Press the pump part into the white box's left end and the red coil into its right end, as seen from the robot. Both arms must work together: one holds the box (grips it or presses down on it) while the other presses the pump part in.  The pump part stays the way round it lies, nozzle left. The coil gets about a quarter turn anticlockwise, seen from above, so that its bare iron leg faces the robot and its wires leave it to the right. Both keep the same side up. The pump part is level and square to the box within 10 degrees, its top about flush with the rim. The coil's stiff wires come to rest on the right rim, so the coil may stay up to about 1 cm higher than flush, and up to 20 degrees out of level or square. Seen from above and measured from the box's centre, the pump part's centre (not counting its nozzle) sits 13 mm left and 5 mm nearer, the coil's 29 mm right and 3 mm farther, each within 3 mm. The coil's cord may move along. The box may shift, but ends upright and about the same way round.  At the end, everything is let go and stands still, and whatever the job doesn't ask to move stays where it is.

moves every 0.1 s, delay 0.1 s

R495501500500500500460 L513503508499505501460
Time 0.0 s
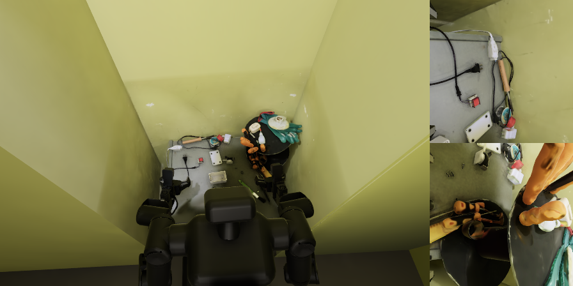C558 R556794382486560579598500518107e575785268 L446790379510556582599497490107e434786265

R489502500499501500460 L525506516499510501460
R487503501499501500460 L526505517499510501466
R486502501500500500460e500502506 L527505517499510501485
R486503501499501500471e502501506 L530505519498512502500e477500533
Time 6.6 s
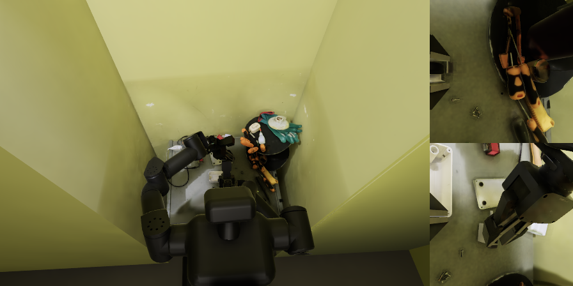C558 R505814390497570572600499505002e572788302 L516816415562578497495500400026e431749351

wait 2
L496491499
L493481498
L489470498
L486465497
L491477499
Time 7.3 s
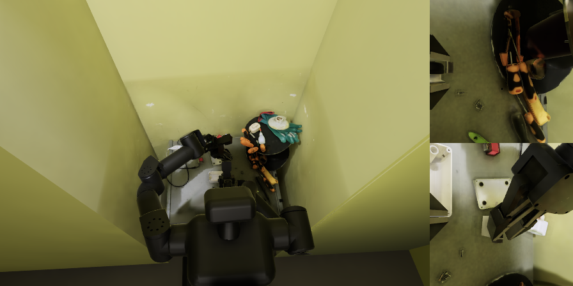C558 R505814390497570572600499505002e572788302 L511808414562579497496499400026e427747351

L499489500
L503496499
L502497501
L502497501
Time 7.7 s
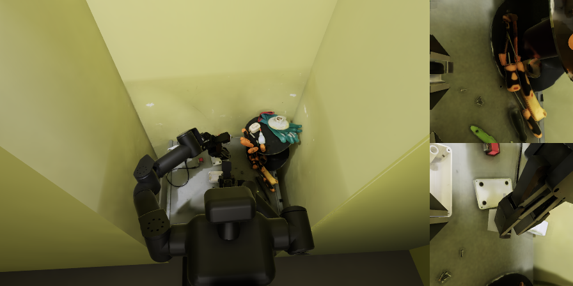C558 R505814390497570572600499505002e572788302 L510805414562579497496500400026e424746351

L502497501
L502497500
L502498500
hold
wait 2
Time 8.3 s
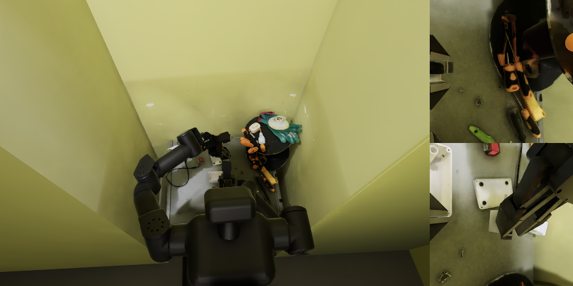C558 R505814390497570572600499505002e572788302 L511805414562578497495500400026e424744351

hold
Le498486505
Le497472510
L494502502e497465512
L494502502e501463512
L494500505e504460512
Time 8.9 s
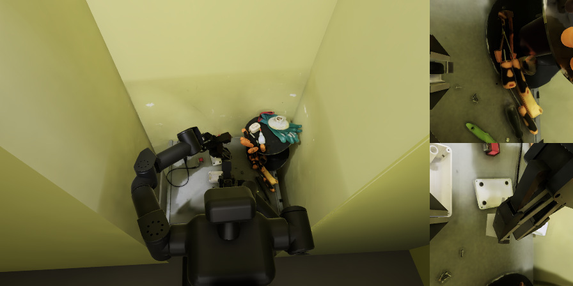C558 R505814390497570572600499505002e572788302 L512805412563578495494498400026e424737354

L495496509503499501490e508456512
L493496510502498501490e512454512
L492497510502497500490e516452512
L492497509501497500490e523448512
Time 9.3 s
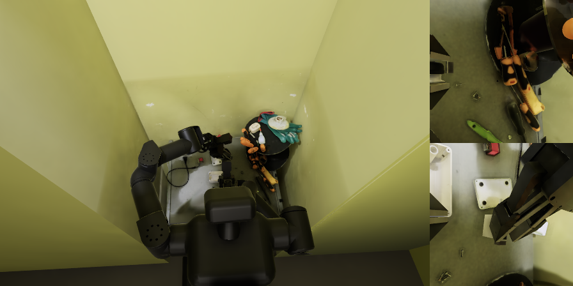C558 R505814390497570572600499505002e572788302 L513806411562578493492498400026e426727357

L489496512502496501490e529444512
L486495516503494501490e527448510
L483494520503493501490e522455507
L479493523504492501490
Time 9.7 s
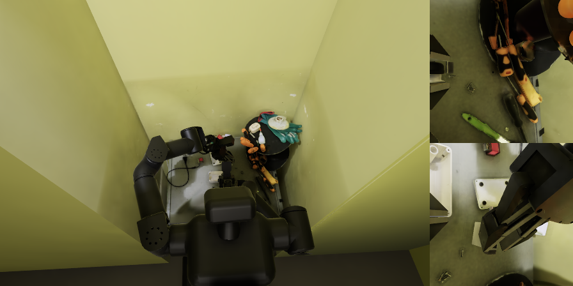C558 R505814390497570572600499505002e572788302 L516807407562578489488496401026e431721359

L478492526505492501490
L482491523503492500490e511471503
L484492520503493500490e512472503
L481492523504493501490
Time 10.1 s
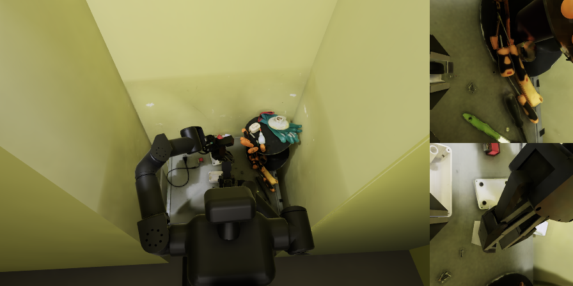C558 R505814390497570572600499505002e572788302 L515807407562578490488496401026e433717360

L480490526504492501490
L482489525504492500490
L487493517503494500490
L490499509501496500490
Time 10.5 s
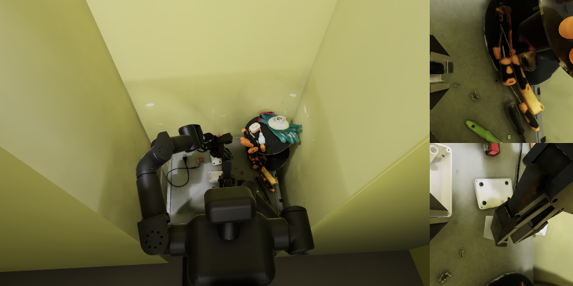C558 R505814390497570572600499505002e572788302 L513805412562578495492499400026e434713360

L493501504
L496500503
L498499502
hold
